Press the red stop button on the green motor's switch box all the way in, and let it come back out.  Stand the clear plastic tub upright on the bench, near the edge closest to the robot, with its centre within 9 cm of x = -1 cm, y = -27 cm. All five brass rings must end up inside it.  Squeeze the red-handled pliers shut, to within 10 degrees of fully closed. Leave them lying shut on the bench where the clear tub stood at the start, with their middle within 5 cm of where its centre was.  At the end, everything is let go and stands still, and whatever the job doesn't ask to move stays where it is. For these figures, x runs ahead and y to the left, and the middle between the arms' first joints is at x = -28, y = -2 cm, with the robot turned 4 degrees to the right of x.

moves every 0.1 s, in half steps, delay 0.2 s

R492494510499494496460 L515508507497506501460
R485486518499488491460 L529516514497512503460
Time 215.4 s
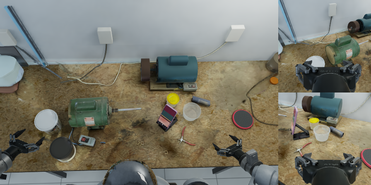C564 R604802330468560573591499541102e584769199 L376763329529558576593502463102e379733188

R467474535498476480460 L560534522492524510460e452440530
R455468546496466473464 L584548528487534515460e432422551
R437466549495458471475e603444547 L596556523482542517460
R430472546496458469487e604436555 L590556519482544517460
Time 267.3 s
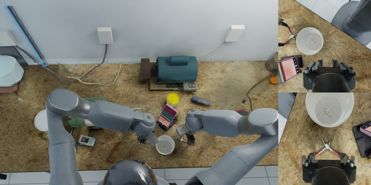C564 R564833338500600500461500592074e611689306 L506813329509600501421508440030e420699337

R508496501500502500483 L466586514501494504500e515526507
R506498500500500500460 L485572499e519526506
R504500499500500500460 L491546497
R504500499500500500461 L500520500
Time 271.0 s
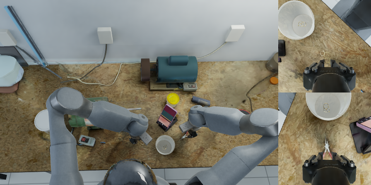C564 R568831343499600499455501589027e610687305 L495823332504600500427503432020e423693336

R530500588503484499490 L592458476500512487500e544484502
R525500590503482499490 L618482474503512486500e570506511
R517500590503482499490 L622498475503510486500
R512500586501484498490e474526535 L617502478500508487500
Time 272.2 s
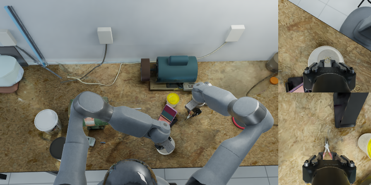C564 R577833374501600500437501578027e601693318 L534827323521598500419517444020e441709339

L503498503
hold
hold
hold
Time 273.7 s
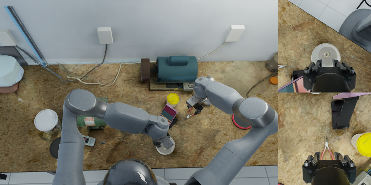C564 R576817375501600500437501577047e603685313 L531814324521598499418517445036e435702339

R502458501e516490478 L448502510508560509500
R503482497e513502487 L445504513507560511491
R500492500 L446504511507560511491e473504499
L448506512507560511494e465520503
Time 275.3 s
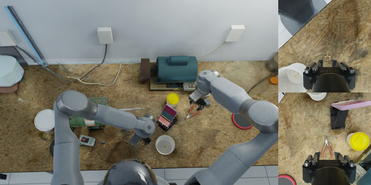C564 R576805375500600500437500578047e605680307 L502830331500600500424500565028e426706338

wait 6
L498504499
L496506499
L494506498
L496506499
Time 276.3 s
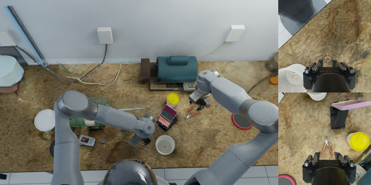C564 R576805375500600500437500578047e605680307 L502831331500600500424500565028e426707339

L496508499
L498506499
L500504500
hold
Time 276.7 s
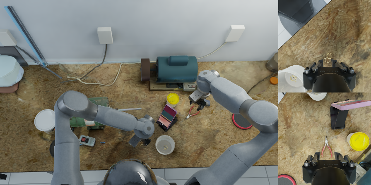C564 R576805375500600500437500578047e605680307 L501833331500600500424500565028e426707339

L500502500
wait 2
L500500500500500500485
L500500500500500500485
L500500500500500500490
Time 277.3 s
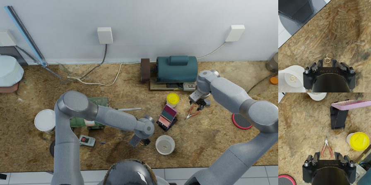C564 R576805375500600500437500578047e605680307 L501833331500600500424500565026e426708339

L500500500500500500495
L500500500500500500495
L500500500500500500495
L500500500500500500505
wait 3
L500484500501492498500
L500468500499482496500
L501430503496464492500
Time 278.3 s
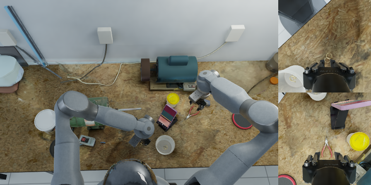C564 R576805375500600500437500578047e605680307 L501833331500600499423500564019e425707338

L504406501495450490500
L523406501497444489500
L537422491495442490500
L561450488493442489500e503514503
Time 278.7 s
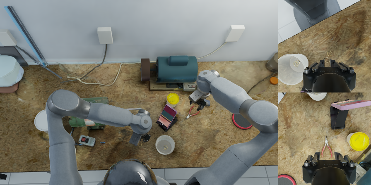C564 R576805375500600500437500578047e605680307 L502819331506600497408507538019e419702337

L580470493496442488500e525530508
L595490485494442487500
L602496485494444487500
L583520492494458492500
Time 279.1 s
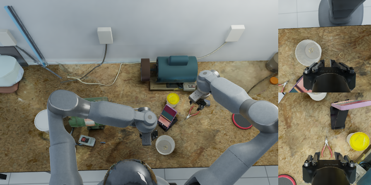C564 R576805375500600500437500578047e605680307 L515811329515599498401515495019e420704337

L564538498496472494500
L539566504499484497500
L524584504e542530501
L510572501e534514501
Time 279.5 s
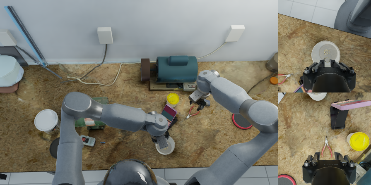C564 R576805375500600500437500578047e605680307 L531816327521598500407520468019e431713339

L507546504
L503520503
L500506500
hold
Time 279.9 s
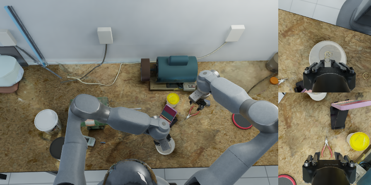C564 R576805375500600500437500578047e605680307 L534828327521598500408520466019e437717339

hold
L499496502500500500519
L499494502500500500519
L497480501500500500514
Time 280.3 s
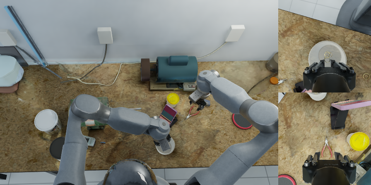C564 R576805375500600500437500578047e605680307 L534829327521598500408520467021e437718339

L494468498
L485436499e478444501
L475410498e467428498
L453426503501498504500
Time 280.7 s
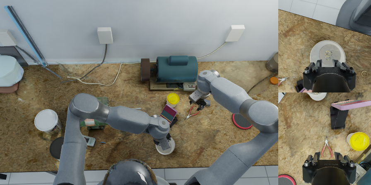C564 R576805375500600500437500578047e605680307 L532824328521598500408519466036e435714339

L429458498501496511500
L397488500500494519493
L377502502498492525493
L384534501498490525494
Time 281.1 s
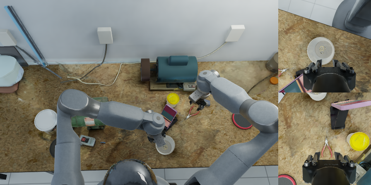C564 R576805375500600500437500578047e605680307 L521812329516599501408515464036e427704338

L403552500499492521500
L439574494498496512500
L468586496
L486568497
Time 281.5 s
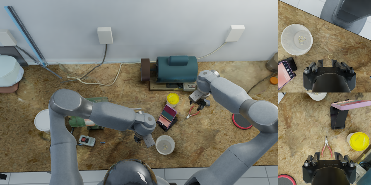C564 R576805375500600500437500578047e605680307 L501819329501600501409501459029e422702338

L494542498
L502516501
L499508497
hold
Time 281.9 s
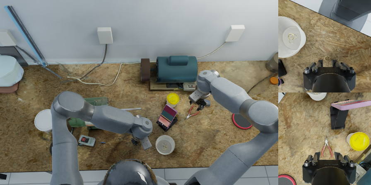C564 R576805375500600500437500578047e605680307 L498830329500600500409500458029e422708338

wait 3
L501504498
L501506496
L501506496
L501508498
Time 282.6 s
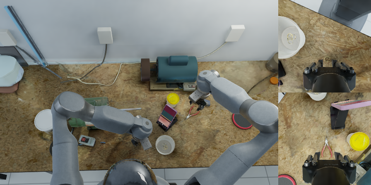C564 R576805375500600500437500578047e605680307 L498831329500600500409500459029e422709338

L500508500
L500506500
L500504500e508490501
L500504500e508488501
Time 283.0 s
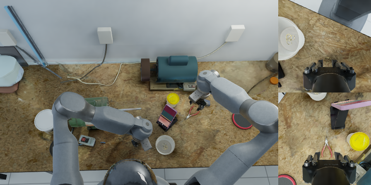C564 R576805375500600500437500578047e605680307 L498833328500600500409500459029e423710338

hold
hold
hold
L499500502500500500485
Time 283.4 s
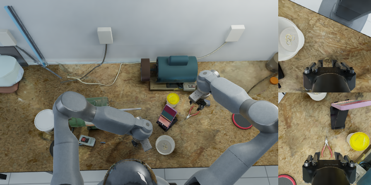C564 R576805375500600500437500578047e605680307 L498833328500600500409500459029e424709338

L499500502500500500485
L500500500500500500490
L500500500500500500495
L500500500500500500495
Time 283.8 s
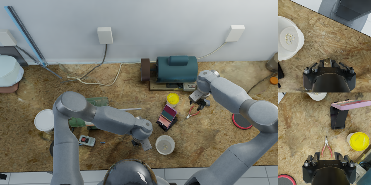C564 R576805375500600500437500578047e605680307 L498833328500600500409500459020e424708338

L500500500500500500495
L500500500500500500505
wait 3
L500478500501500498500
L502458501499500496500
L509414499499500489500
L515384494501500485500
L551400485501502484500
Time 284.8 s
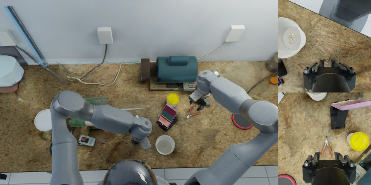C564 R576805375500600500437500578047e605680307 L498827329502600500409502458020e421705338

L584434475499502483500
L616470469499502485500
L633490473499500485500
L614520473500500487500
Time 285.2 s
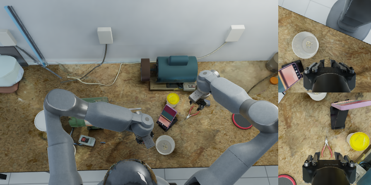C564 R576805375500600500437500578047e605680307 L510811326513599500410512458020e420699337

L587540485501498490500
L550570489
L527588494
L511572499e534532501
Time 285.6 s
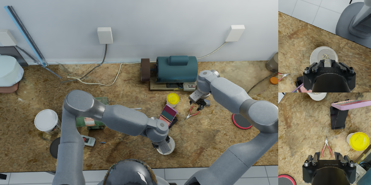C564 R576805375500600500437500578047e605680307 L531816321521598500411520459020e434707339

L509548499e528512499
L504520506
L500508500
hold
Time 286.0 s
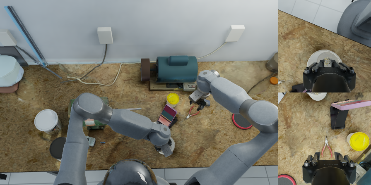C564 R576805375500600500437500578047e605680307 L534828321521598501411520459020e440713339

hold
hold
L501498498497500501517
L501496498497500501517
L497482501500500500513
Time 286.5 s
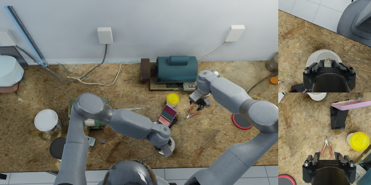C564 R576805375500600500437500578047e605680307 L534828321521598500411519458022e440713339

L494468500
L485430499
L479400499
L463396505
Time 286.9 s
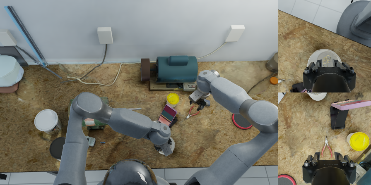C564 R576805375500600500437500578047e605680307 L533824321521598500411519458036e438710339

L444410505
L428438508
L425458509
L439478505
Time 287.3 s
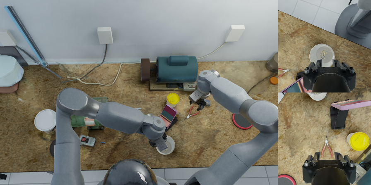C564 R576805375500600500437500578047e605680307 L524805322521598500411519458036e427699338

L460488501
L482496498e487482494
L492498499e497486497
hold
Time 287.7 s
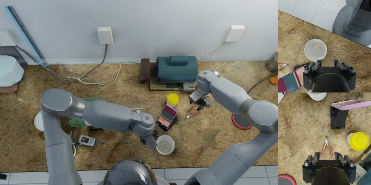C564 R576805375500600500437500578047e605680307 L514801324521598500411519458036e416694335

hold
hold
hold
hold
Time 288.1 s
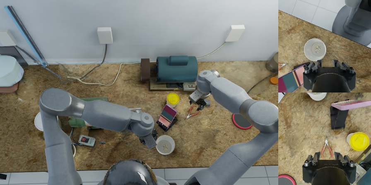C564 R576805375500600500437500578047e605680307 L514801324521598500411519458036e416693335

hold
hold
hold
hold
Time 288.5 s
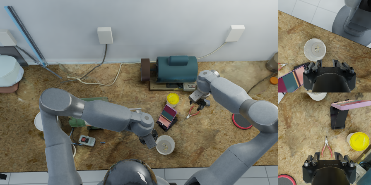C564 R576805375500600500437500578047e605680307 L514801324521598500411519458036e416693335

hold
hold
hold
hold
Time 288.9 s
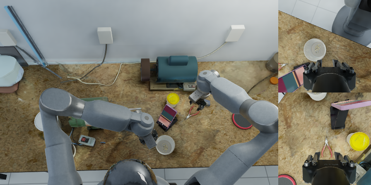C564 R576805375500600500437500578047e605680307 L514801324521598500411519458036e416693335

done
